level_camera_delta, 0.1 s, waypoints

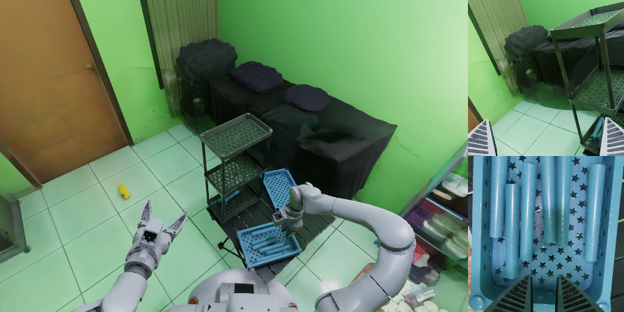R 280 1097 544, 0 100 0, -34 0 94, 26. L -208 701 428, 6 34 94, 95 27 -16, 119. Camera 1187, 2 72 70, 100 -2 0

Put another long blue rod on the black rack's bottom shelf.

R506500483501499500501
